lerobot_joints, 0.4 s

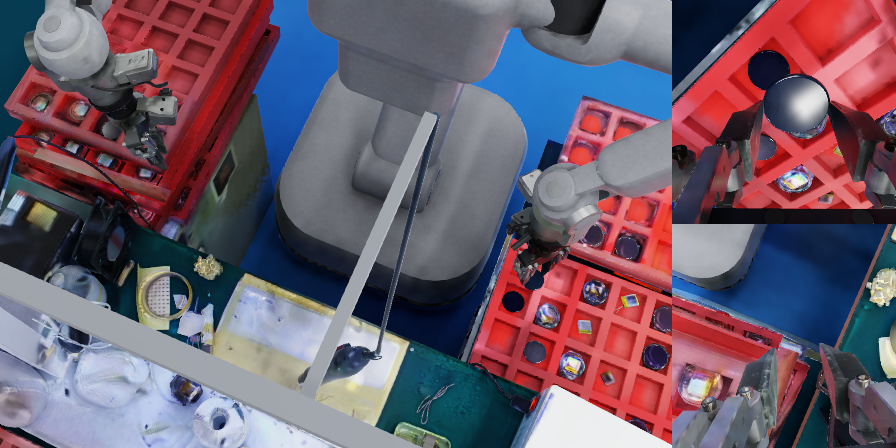R joints -114 7 78 120 6 5 -79, 301 -324 154, 0 25 -97, 86 49 13, 31. L joints 128 2 -45 -133 38 15 52, 180 351 -22, 8 9 -99, -76 65 0, 43. Camera 736 191 1313, -35 -15 -92, -40 92 0
{"right_j1.pos": -113.7, "right_j2.pos": 6.7, "right_j3.pos": 77.7, "right_j4.pos": 119.6, "right_j5.pos": 5.9, "right_j6.pos": 5.5, "right_j7.pos": -79.5, "right_grip.pos": 36, "left_j1.pos": 128.4, "left_j2.pos": 1.6, "left_j3.pos": -44.6, "left_j4.pos": -132.5, "left_j5.pos": 38.3, "left_j6.pos": 15.3, "left_j7.pos": 52.5, "left_grip.pos": 49}

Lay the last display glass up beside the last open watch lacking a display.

{"right_j1.pos": -113.7, "right_j2.pos": 6.7, "right_j3.pos": 77.7, "right_j4.pos": 119.6, "right_j5.pos": 5.9, "right_j6.pos": 5.5, "right_j7.pos": -79.5, "right_grip.pos": 36, "left_j1.pos": 135.0, "left_j2.pos": -16.8, "left_j3.pos": -50.0, "left_j4.pos": -129.0, "left_j5.pos": 49.4, "left_j6.pos": 4.3, "left_j7.pos": 53.3, "left_grip.pos": 42}
